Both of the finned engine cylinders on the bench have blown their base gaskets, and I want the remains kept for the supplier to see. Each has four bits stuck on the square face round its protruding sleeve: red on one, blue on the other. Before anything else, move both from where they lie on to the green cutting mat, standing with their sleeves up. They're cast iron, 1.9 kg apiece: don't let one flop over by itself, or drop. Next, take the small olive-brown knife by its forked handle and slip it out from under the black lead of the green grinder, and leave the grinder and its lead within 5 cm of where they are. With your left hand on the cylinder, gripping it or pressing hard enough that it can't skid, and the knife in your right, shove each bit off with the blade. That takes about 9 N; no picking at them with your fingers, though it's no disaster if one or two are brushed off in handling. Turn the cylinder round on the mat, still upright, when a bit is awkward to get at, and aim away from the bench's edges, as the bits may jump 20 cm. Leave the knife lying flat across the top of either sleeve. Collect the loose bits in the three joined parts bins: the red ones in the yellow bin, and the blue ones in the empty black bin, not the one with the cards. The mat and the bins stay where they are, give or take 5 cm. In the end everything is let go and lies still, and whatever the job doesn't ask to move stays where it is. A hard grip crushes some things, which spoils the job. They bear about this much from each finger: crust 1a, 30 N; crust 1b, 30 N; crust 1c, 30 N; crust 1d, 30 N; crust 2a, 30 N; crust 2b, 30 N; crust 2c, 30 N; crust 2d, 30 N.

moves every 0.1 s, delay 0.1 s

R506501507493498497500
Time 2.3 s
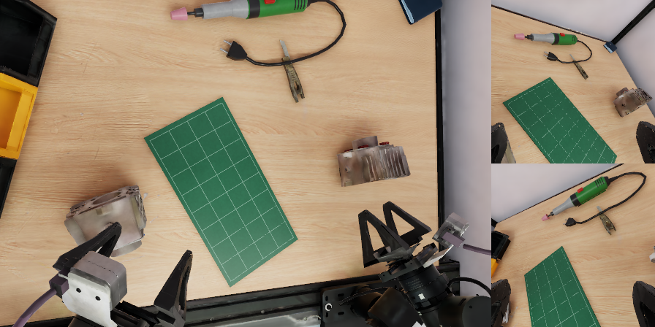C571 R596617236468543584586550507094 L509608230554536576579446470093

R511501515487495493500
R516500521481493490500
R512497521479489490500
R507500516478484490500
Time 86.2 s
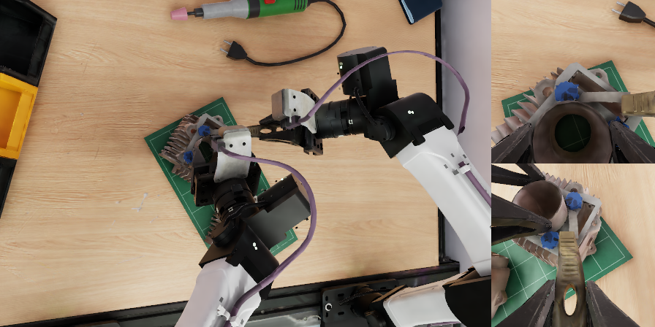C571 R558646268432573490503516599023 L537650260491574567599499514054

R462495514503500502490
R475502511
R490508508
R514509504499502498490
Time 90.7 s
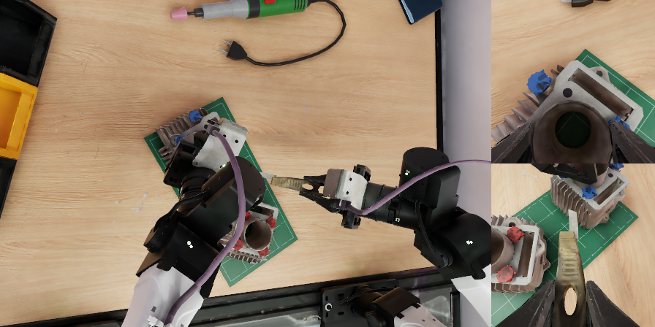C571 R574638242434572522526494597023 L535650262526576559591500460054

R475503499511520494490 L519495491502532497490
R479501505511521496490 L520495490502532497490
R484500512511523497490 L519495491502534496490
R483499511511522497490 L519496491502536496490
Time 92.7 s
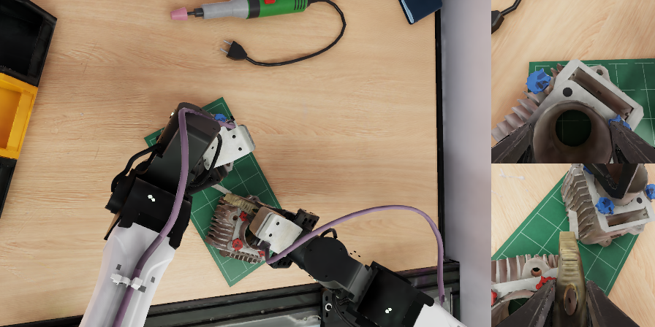C571 R555647233453575546545476586023 L538650261556577529545500411054

R491487519507507504490 L513499493499512494490
R492488516507506504490 L512499493499511494490
R495491512505505503490 L512499493499510494490
R497494507504503502490 L512499493499509494490
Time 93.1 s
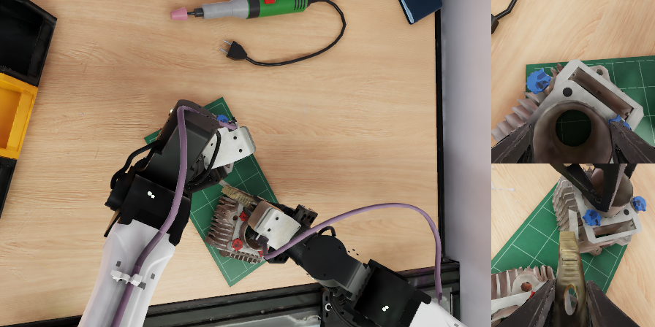C571 R553644237453572552550473583023 L538650261558577527541501409054

R498497503 L511499494499507495490
L509499496498505495490
L509499496498504496490
R501502498 L508499496498503496490
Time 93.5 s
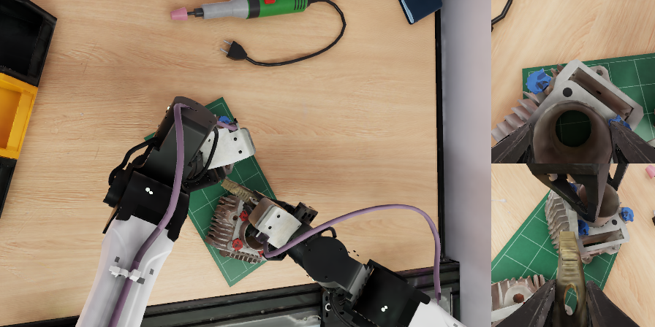C571 R552643239453570554551472581023 L538650261560576524537500407054

R501502498 L507499496498502496490
R501502498 L507499496498501497490
R501502498 L507499496498501497490
R501502498 L506499496498501497490
R501502498 L506499496499501497490
R501502498 L506499496498501497490
R501502498 L506499496498501497490
R501502498 L506499496498501497490
R501502498 L506499496498501497490
R501502498 L506499496498501497490
R499503500 L505499497499501497490
R497505501498498499490 L503499498498501497490
R496506503 L502499499498500497490
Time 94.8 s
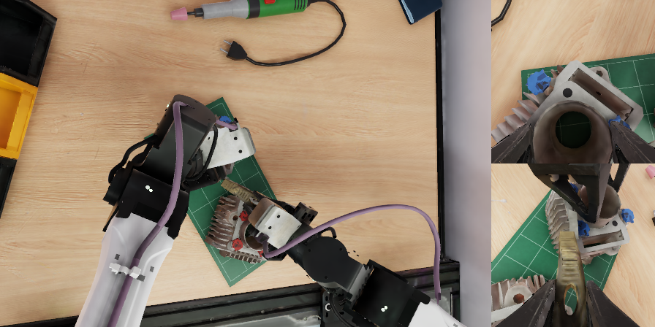C571 R552643238453570554551472581023 L538650261560576524537500407054

R494507504 L501499499498500497490
R493504506499498501490 L501499500498500497490
R491500507 L501499500498500497490
R489497509501498503490 L501499500498500497490
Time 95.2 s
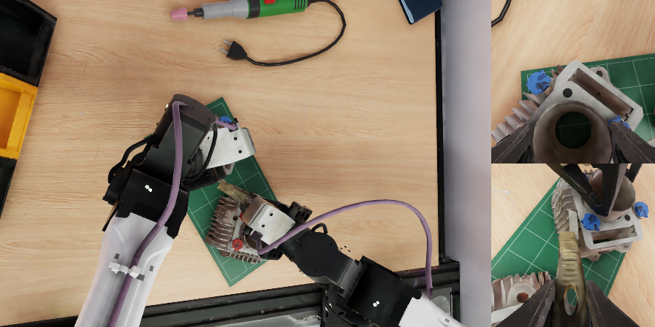C571 R552648237454573550549474583023 L539650261561576524536500407054

R489496511502498503490 L501499500498499497490
R491494511503499503490 L501499500498499498490
R493493510503499503490 L501499500498499498490
R496493510503500502490
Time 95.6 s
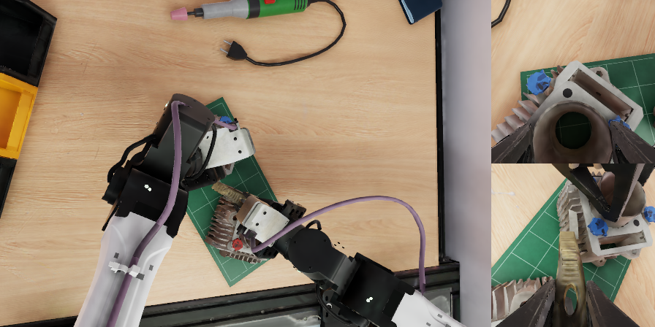C571 R550648238452573549548475584023 L539650261561575523536500407054

R496493509502500502490
R497493509502500502490
R497493509502500502490
R497493508502500502490
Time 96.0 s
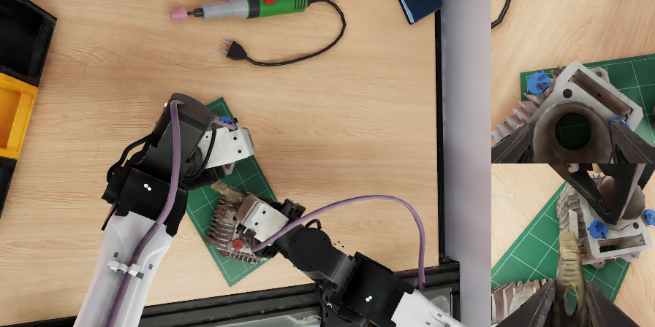C571 R549648239452572549548475584023 L539650261562575523535500406054

R498496505
R498498503
R499498502
hold
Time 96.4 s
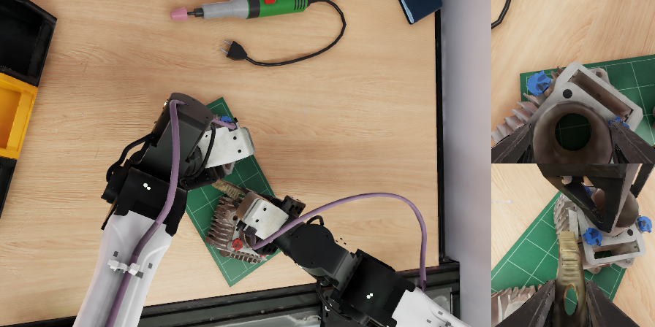C571 R549647240451571550548474584023 L539650261562575523535499406054

hold
hold
hold
R498499507501503500490
R494499514501505500490
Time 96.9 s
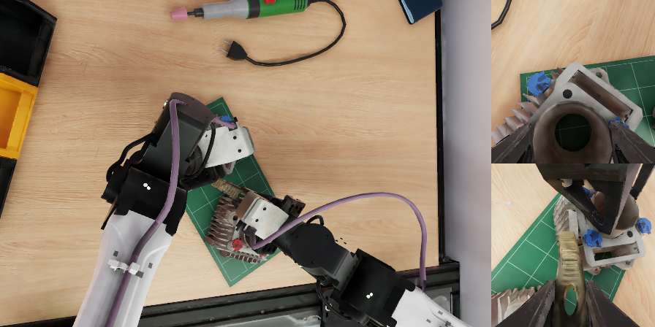C571 R548647240450571550548474584023 L539650261562575523536499407054

R484495522501504500490
R476493526501504500490
R483495520500503499490
R492495512501503500490 L499500498
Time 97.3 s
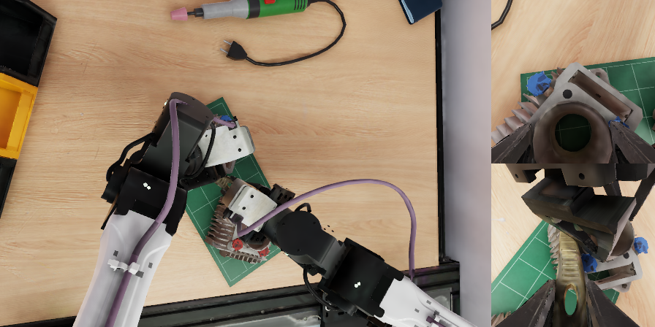C571 R541646246451572549548475584023 L539650262563574523537498407054

R500492507502504501490 L499500498
R511491495502504501490 L499500498
R519490485502504501490 L499500498
R526490478502504501490 L499500498
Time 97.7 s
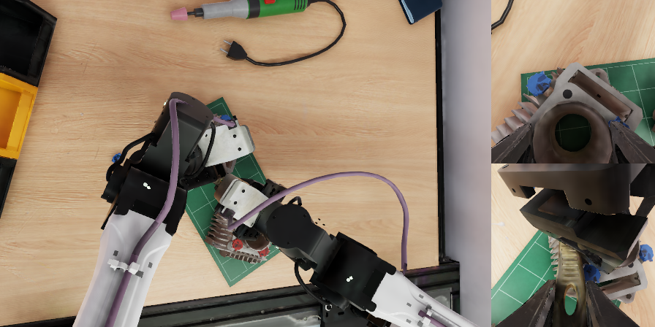C571 R542646246451572549548475584023 L539650262563574523537498407054

R524491480502504501490 L499500498
R521493482502503502490 L499500498
R517496484502503502490 L499500498
R518496484502503503490 L499500498
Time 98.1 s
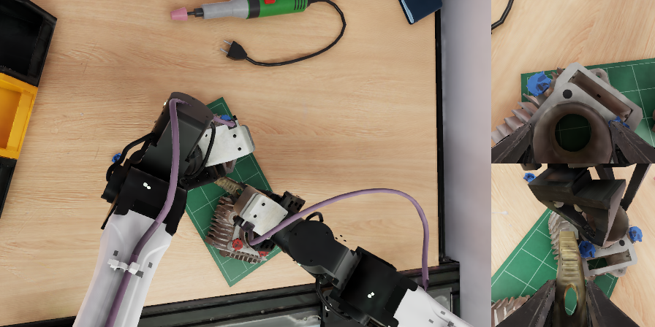C571 R548643241451570552550474583023 L539650262563574523537498407054

R515496484502503503490 L499500498
R512497486502502503490
R510498488502502502490
R510499489502502502490
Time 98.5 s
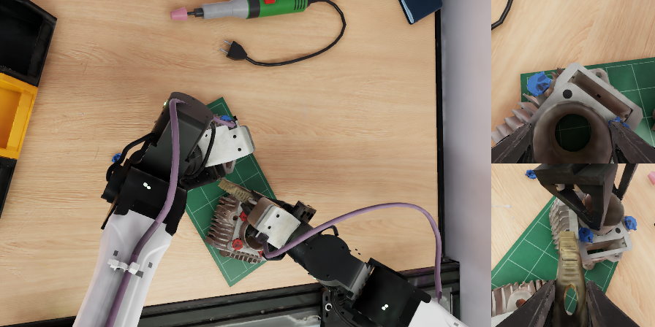C571 R552642238450569553550473582023 L539650261563574523536498407054

R510499489501502502490
R510499488501502503490
R508502489
R507506490
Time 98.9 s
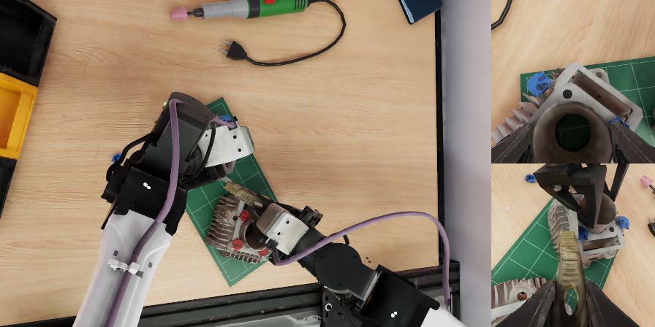C571 R553640237448565555552472581023 L539650261563574523536499407054

R505507491
R505508492
R505509492
R505509491
